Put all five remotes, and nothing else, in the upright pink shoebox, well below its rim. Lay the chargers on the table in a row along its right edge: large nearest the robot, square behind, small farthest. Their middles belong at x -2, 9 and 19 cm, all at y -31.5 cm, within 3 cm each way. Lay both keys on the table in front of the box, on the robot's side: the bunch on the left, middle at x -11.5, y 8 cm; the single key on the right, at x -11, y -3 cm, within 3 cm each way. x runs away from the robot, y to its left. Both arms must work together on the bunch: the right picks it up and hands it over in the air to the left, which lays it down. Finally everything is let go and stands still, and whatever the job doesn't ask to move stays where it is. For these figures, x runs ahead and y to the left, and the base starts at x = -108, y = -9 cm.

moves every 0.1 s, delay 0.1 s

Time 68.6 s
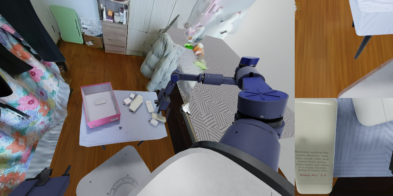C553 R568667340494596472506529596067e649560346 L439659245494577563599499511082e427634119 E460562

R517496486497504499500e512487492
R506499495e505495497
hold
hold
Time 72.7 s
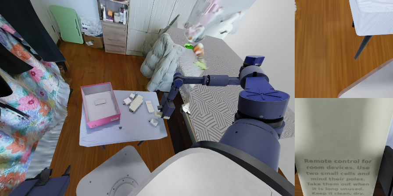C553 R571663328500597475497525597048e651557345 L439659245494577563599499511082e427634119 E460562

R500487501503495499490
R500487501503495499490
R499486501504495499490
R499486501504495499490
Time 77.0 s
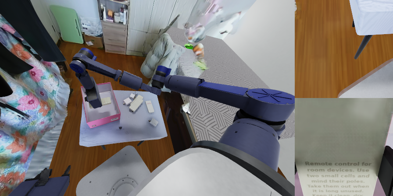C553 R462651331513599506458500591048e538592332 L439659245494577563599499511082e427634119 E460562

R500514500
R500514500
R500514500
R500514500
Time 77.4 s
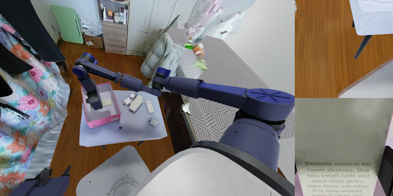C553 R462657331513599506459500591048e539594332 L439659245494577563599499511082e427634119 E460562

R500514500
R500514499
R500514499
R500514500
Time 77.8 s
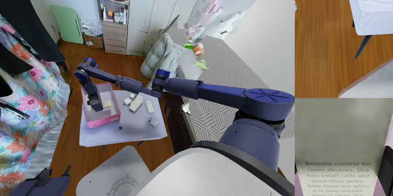C553 R462663331513599506459500591048e539596330 L439659245494577563599499511082e427634119 E460562

R500514500
R500514499
R500513499
R501513500
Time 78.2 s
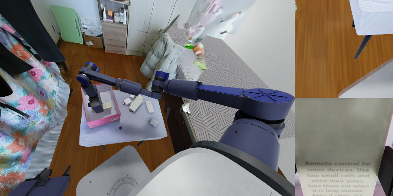C553 R462669331513599506459500591048e539598329 L439659245494577563599499511082e427634119 E460562

R500514500
R500514500
R500514499
R500514499
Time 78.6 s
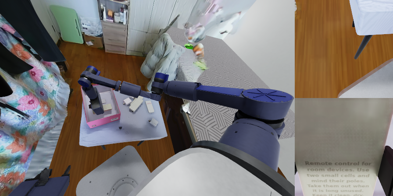C553 R462675331513599506459500591048e540600328 L439659245494577563599499511082e427634119 E460562

R500514500
R500513500
R500513499
R500510500
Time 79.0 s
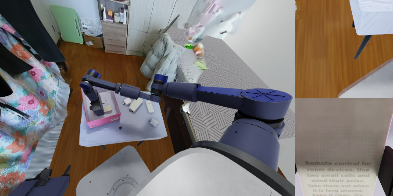C553 R462680331513599506459500591048e539601326 L439659245494577563599499511082e427634119 E460562

R500507500
R500503500500499500514
R500501500500499500514
R500500500500500500508
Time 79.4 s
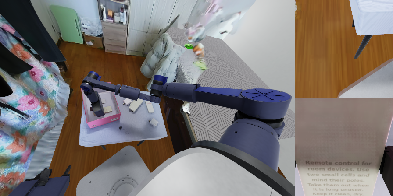C553 R462683332513599506458500591057e539602326 L439659245494577563599499511082e427634119 E460562

hold
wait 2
R500495499
R500489499
R500487501
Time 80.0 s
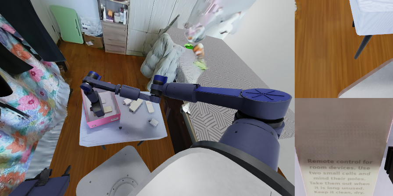C553 R462682331513599506458500591061e539601326 L439659245494577563599499511082e427634119 E460562

R500487501
R500486501500500500514
R500486500500500500514
R500487500500500500506
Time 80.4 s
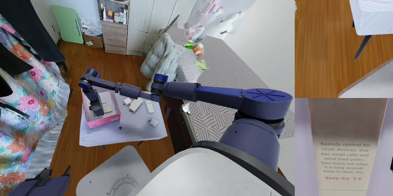C553 R462676330514599506457501590071e539600327 L439659245494577563599499511082e427634119 E460562

R500487500
R500486501
R500486501
R500487501
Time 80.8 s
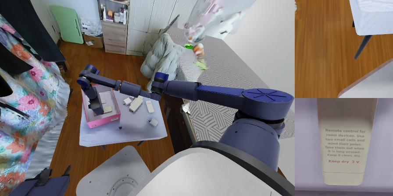C553 R462671330514599506457501590074e539599328 L439659245494577563599499511082e427634119 E460562

R500487501
R500486500
R500486500
R500487501
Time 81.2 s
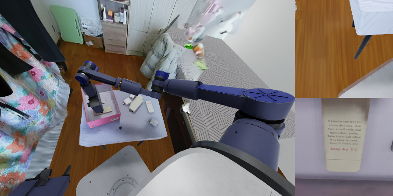C553 R462665330514599506457501590074e539597330 L439659245494577563599499511082e427634119 E460562

R500487501
R499486500
R500486500
R500486501
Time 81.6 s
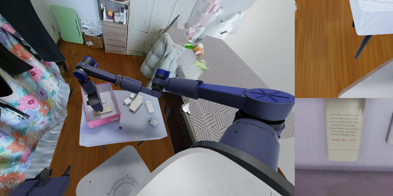C553 R462660330514599506457501590074e539595331 L439659245494577563599499511082e427634119 E460562

R500487501
R499487500
R500486500
R500486501
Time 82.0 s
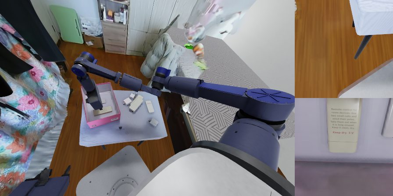C553 R462654330514599506457501590074e538594332 L439659245494577563599499511082e427634119 E460562

R500486500
R500487500
R500487501
R500486501
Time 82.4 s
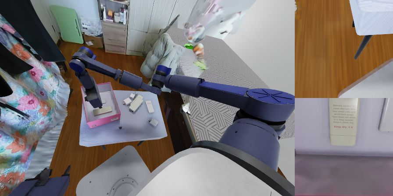C553 R462648330514599506457501590074e538591333 L439659245494577563599499511082e427634119 E460562

R499486500
R499486500
R500487500
R500492500
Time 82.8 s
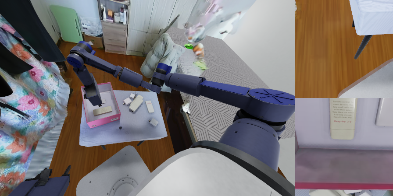C553 R462643331514599506457501590074e537589334 L439659245494577563599499511082e427634119 E460562

R500497500
hold
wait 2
R502502504e504501503
R508508512499497502500e514503510
